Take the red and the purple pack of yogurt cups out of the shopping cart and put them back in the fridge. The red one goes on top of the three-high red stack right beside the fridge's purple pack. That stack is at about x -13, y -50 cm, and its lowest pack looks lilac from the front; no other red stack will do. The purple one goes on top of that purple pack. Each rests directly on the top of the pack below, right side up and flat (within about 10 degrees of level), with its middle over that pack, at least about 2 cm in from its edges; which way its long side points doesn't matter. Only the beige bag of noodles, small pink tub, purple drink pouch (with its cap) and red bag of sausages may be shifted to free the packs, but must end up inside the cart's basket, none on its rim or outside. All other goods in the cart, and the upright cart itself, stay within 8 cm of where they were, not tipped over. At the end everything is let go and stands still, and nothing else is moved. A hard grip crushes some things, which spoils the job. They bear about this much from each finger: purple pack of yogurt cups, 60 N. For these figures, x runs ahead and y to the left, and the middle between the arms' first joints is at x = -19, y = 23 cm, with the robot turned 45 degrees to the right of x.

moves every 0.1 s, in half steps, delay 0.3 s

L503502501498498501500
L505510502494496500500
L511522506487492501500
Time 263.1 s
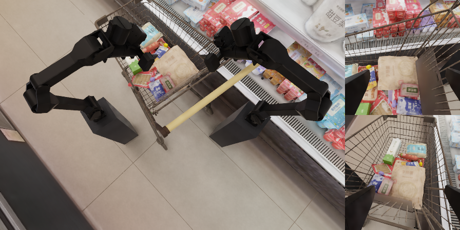C576 R543671358442566548563500577085 L487671361562565545559499420087

L518532508478488500500
L523542510472482500500
L526552511468478502500
L528562513465472503500
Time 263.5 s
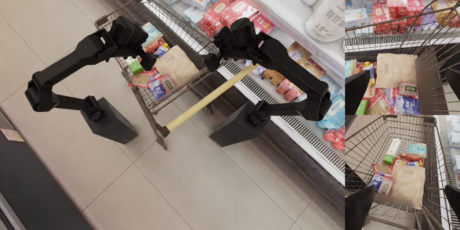C576 R543671358442566548563500577085 L488675362559568544563495422087

L530570512463468504500
L530578512459464505500
L528586511460462507500
L526592507460460507500
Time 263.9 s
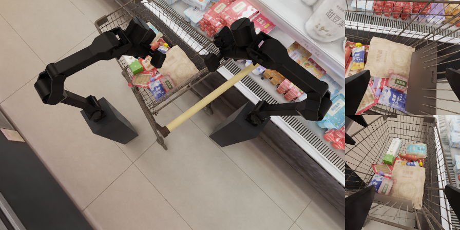C576 R543671358442566548563500577085 L493686364551578536575480437087

L523596504461456511500
L522596500462454513500
L516598498465452514500
L512598498467452515500
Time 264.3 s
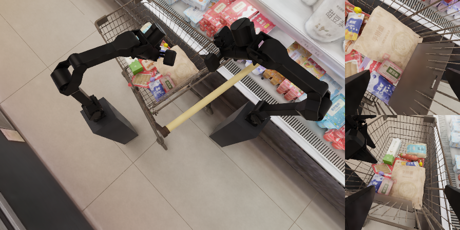C576 R543671358442566548563500577085 L498704366538589526590471467087

L509596495472452515500
L503590492474454516500
L500586489478458515500
L496578491481460516500
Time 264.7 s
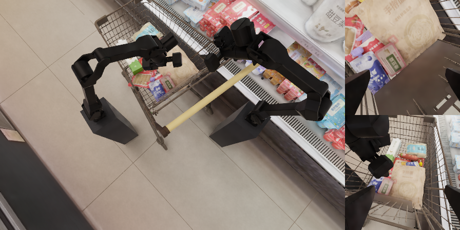C576 R543671358442566548563500577085 L500724365521597514597478505087

L496570489484464515500
L495558491488470513500
L495546491492476512500
L497534493495482508500
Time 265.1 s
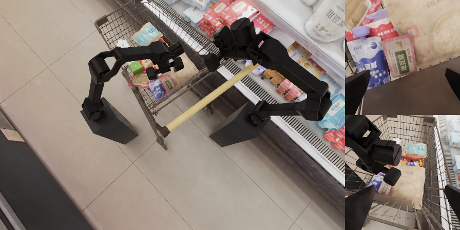C576 R543671358442566548563500577085 L500741363507600504593492536087

L499520496498488505500
L499506498
hold
hold
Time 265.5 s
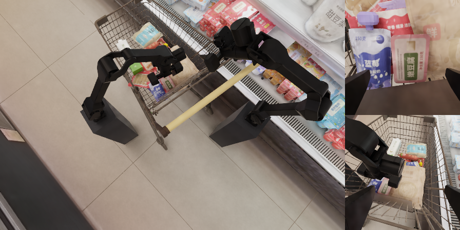C576 R543671358442566548563500577085 L498750361499600499587502550087

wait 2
L503512501499502498495
L504524500500502500495
L506530500498502501493
L507530502500500500494
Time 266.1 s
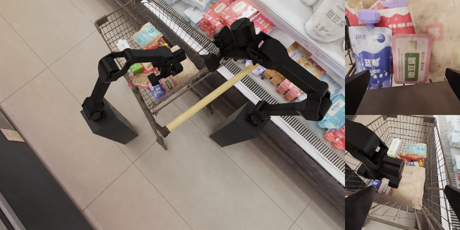C576 R543671358442566548563500577085 L498750361499600499586502551084

L507530502
L504528500
L502530499
L503530501
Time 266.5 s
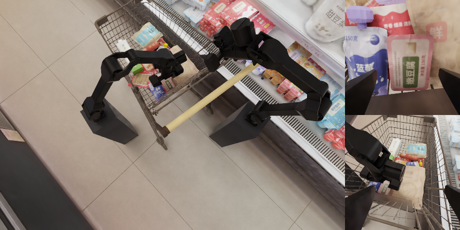C576 R543671358442566548563500577085 L500756361499600499586502551073

L502530499
L502522499
L499512498498502501495
L500502500498502501495
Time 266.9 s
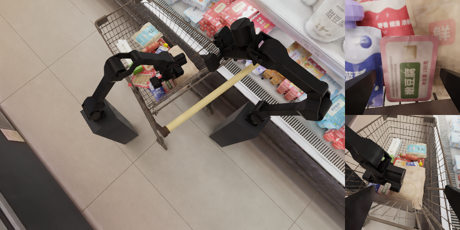C576 R543671358442566548563500577085 L500762361499600499586502551074

L500500500500500500490
L500500500500500500490
L500500500500500500490
L502500499500500500490
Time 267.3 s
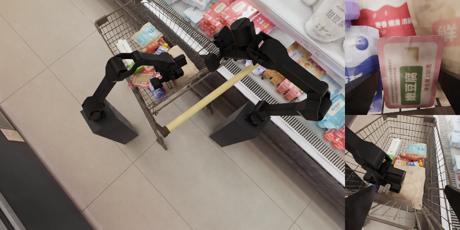C576 R543671358442566548563500577085 L500764361498600499586502550065

L500500500500500500495
L500500500500500500490
L499502498500500500495
L500500500500500500495
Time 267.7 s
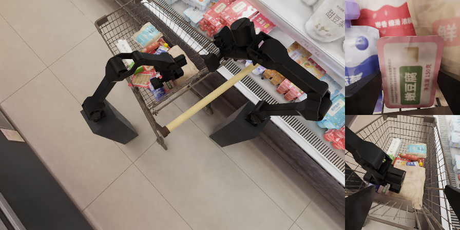C576 R543671358442566548563500577085 L500764361498600498586502550057

L497488503500500500495
L495478508500500500505
L494472511
L494470511
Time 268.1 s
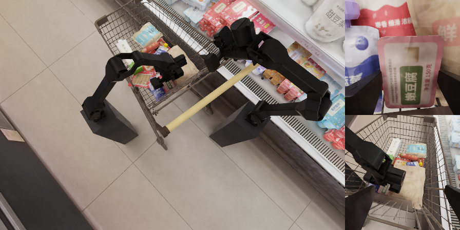C576 R543671358442566548563500577085 L500764361498600498586502550056

L493472509
L493470509
L497478508
L496478506
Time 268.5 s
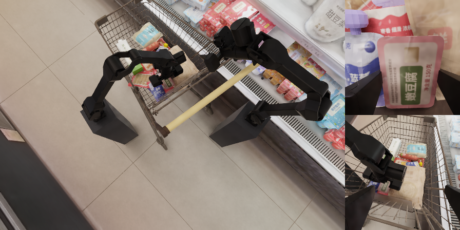C576 R543671358442566548563500577085 L499759363498600498586503550056

L495474508
L494470511
L494470511
L493472509
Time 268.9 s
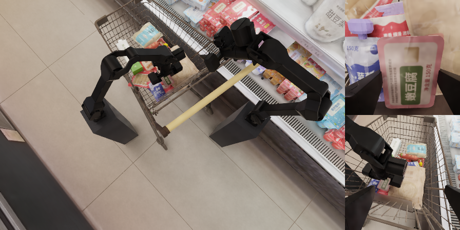C576 R543671358442566548563500577085 L498754364498600498586502550056

L493472509
L495478508
L497488503
hold
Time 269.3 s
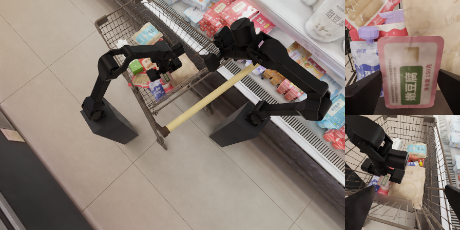C576 R543671358442566548563500577085 L496749366498600498586503550056

hold
hold
L499500503
L495502508502504499500
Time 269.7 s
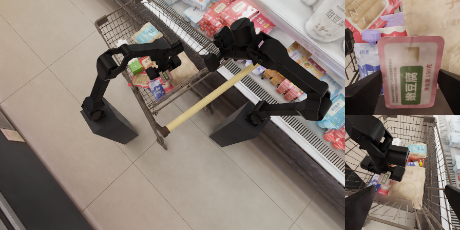C576 R543671358442566548563500577085 L496747367498600498586502550056

L489504515500510500500
L482508524500514500500
L476510533500518500500
L470514538500522500500
L465516542500526500500
L460518546500528500500
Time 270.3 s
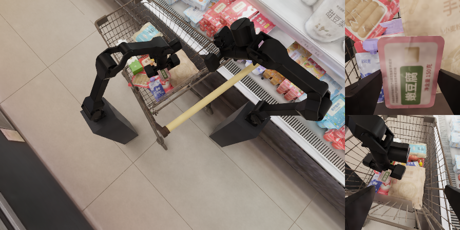C576 R543671358442566548563500577085 L493748371498600498590502544056

L455520550501532502500
L451520549501534502500
L446522549500534500500
L440522549500534500500
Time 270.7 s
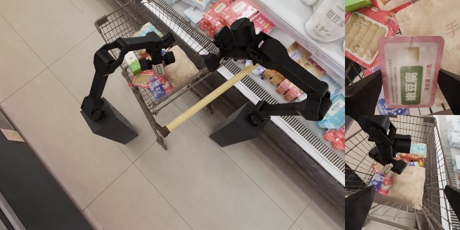C576 R543671358442566548563500577085 L486751380498600498596502527056

L437522548501536502500
L436522546501536502500
L437522542500536500500
L435522538500536500500
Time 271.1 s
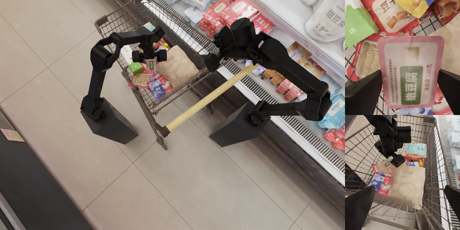C576 R543671358442566548563500577085 L475755390498600498600502503056

L436520534500534500500
L437520531501532502500
L442518527501530502500
L447516523500528500500
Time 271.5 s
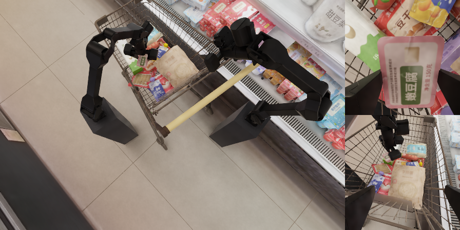C576 R543671358442566548563500577085 L463759398498600499598502478056

L452514519500524500500
L458514514500520500500
L466510511501516502500
L477508507500514500500
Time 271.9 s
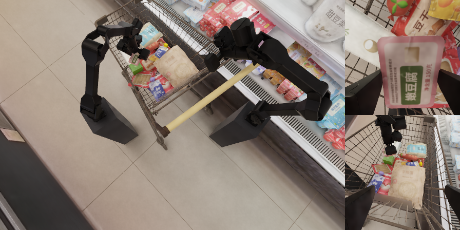C576 R543671358442566548563500577085 L452762403498600499591502459056

L484506504500508500500
L494502502
hold
hold
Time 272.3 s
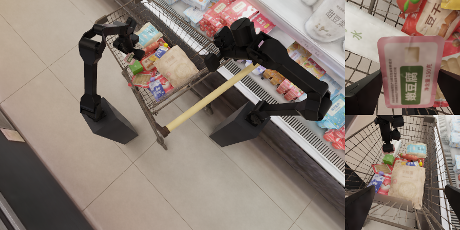C576 R543671358442566548563500577085 L446764405498600499586501449056

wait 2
L500512500
L502526499
L499532498
L500530500
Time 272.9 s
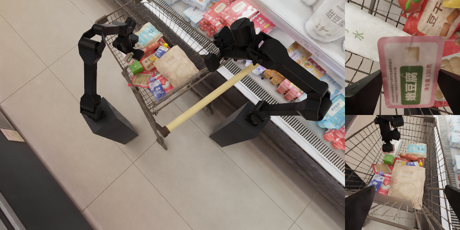C576 R543671358442566548563500577085 L445765405498600499586501448056

L500520500
L499518498
L500520500
L500516500500500500523
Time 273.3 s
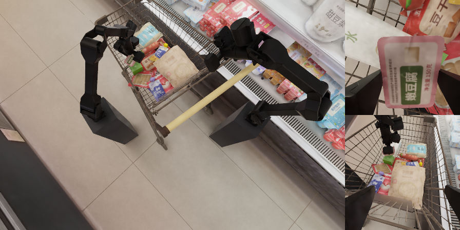C576 R543671358442566548563500577085 L445770405498600499586501448056

L500506500498500501523
L500500500500500500514
hold
hold
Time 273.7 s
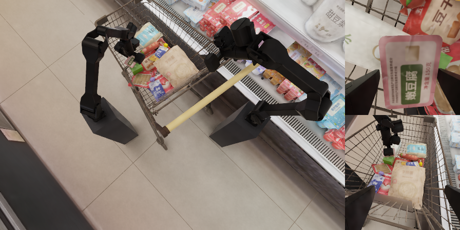C576 R543671358442566548563500577085 L445773405498600499586501448073

hold
hold
L500486500
L500476500
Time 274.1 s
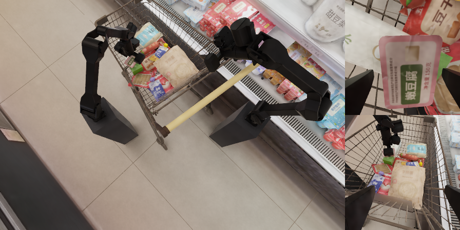C576 R543671358442566548563500577085 L445773405498600499586501448078

L500470500
L500470500
L500480500
L501480502
L500476500
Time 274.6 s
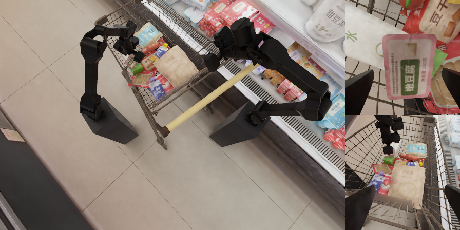C576 R543671358442566548563500577085 L445769405498600499586501448078

L500468500
L500470500
L501470502
L500472500
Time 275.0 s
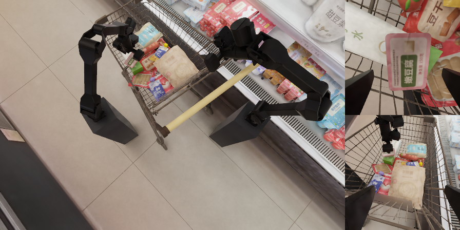C576 R543671358442566548563500577085 L445764405498600499586501448078

L500484500
L500494500
hold
hold
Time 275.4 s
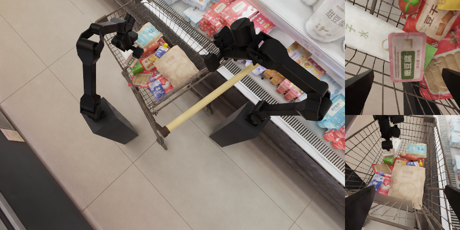C576 R543671358442566548563500577085 L445759405498600499586501448078

L502500499
L509498495500496500500
L519498488500490500500
L529496482500486500500
L537496475500484500500
L544494470500480500500
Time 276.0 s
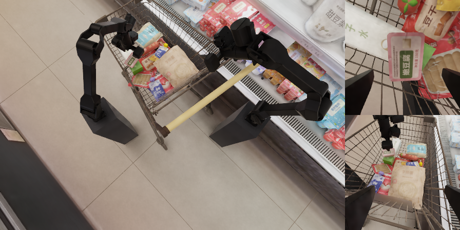C576 R543671358442566548563500577085 L446758405498600499587501450078

L550494463500476500500
L554494457499472498500
L556492452499472498500
L557492448500470500500
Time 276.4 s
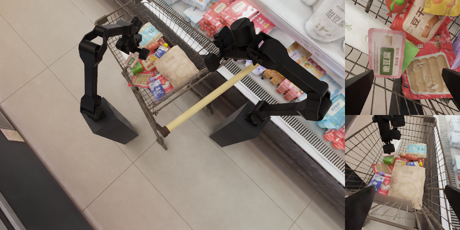C576 R543671358442566548563500577085 L454757399498600499592502461078

L557492443500468500500
L555494438499466498500
L554492436499466498500
L551492433500466500500
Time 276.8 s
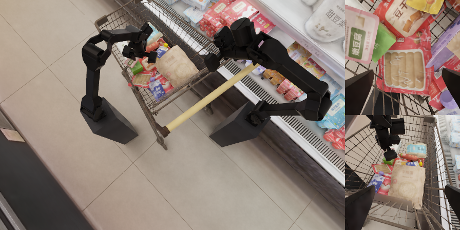C576 R543671358442566548563500577085 L465755390498600499598502480078

L547492432500466500500
L540494433500468500500
L535494437499468498500
L534494438499470498500
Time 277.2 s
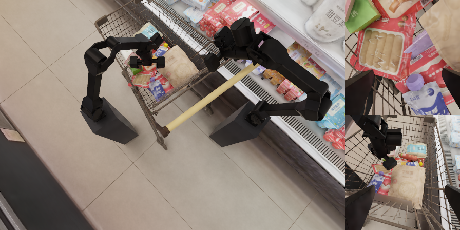C576 R543671358442566548563500577085 L475753377498600499600502504078

L529494442499472498500
L522496446498474501500
L519496450500478500500
L514498458500480500500
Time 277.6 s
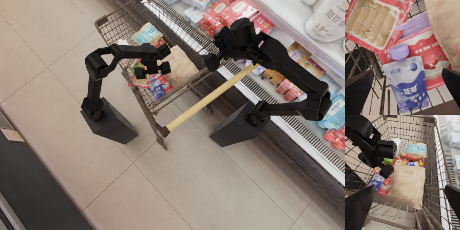C576 R543671358442566548563500577085 L482752364499600499597502525078

L510498466500484500500
L508498476500490500500
L503500486500494500500
L502500493
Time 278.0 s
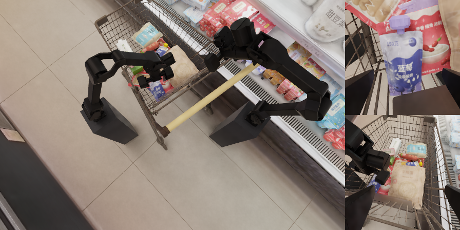C576 R543671358442566548563500577085 L486751355499600499592502539078

hold
hold
hold
hold
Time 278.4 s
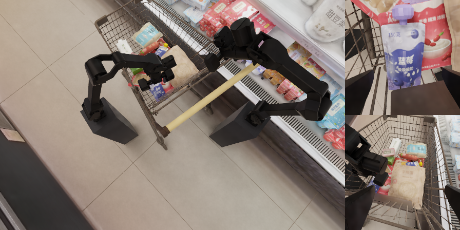C576 R543671358442566548563500577085 L486751352499600499590502543078

L500512500
L500524500500496500500
L500532500
L502532499500494500500
L502532499
L502530499499496498500
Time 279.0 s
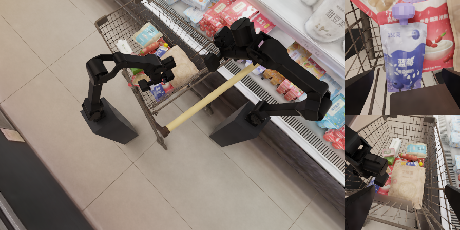C576 R543671358442566548563500577085 L486754352499600499590502544078

L499530498
L499522498500496500500
L500522500
L502526499
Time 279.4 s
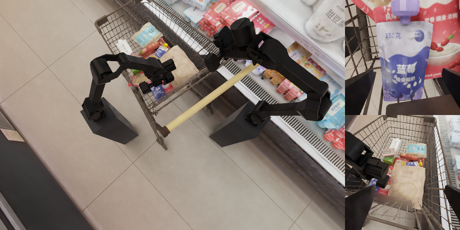C576 R543671358442566548563500577085 L487760352499600499588501547078

L501530497
L500528500
L500518500498500501495
L500506500498500501495
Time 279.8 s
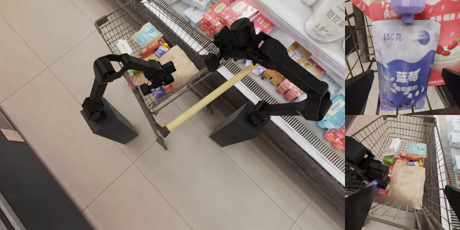C576 R543671358442566548563500577085 L487765352499600499588501548078

L502500499500500500490
L499500498500500500490
L499500498500500500490
L500500500500500500490
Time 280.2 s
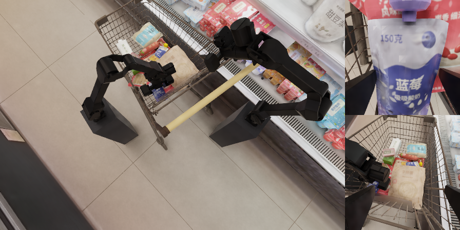C576 R543671358442566548563500577085 L486768352499600499588502548070

L500500500500500500490
L500500500499500498490
L500500500500500500490
L500500500500500500490
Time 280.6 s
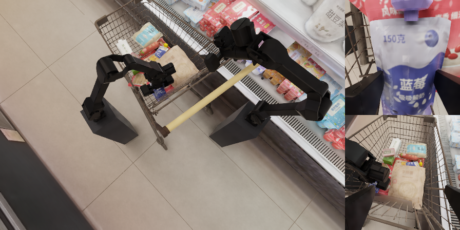C576 R543671358442566548563500577085 L486768352499600499588501548052

L501500502500500500490
L500500500500500500490
L500500500500500500490
L500500500500500500490
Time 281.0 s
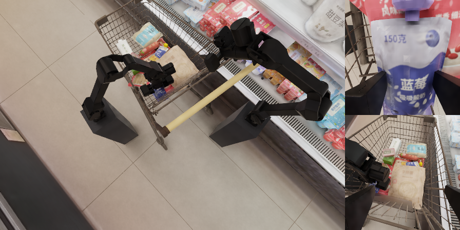C576 R543671358442566548563500577085 L486768352499600499588501548045

L500500500500500500495
L500500500500500500495
L497490503500500500495
L494478507500500500505
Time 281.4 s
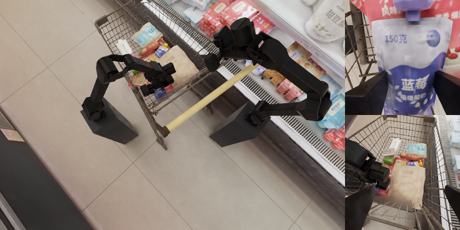C576 R543671358442566548563500577085 L486768352499600499588501548043

L493472509
L493472509
L495472510
L495470510
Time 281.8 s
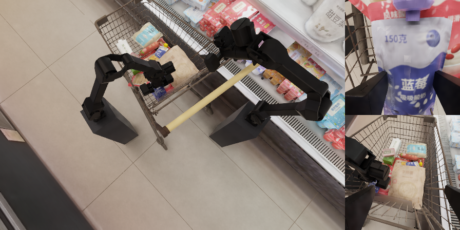C576 R543671358442566548563500577085 L486765353499600498587501549043

L496478506
L497478508
L495476508
L494470511
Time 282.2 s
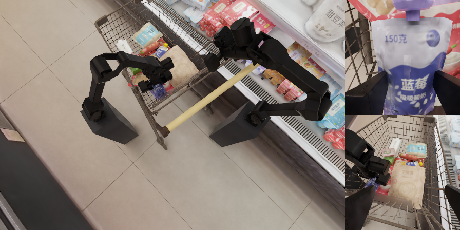C576 R543671358442566548563500577085 L484760354499600498587501549043

L494472511
L494472511
L493470509
L496478506
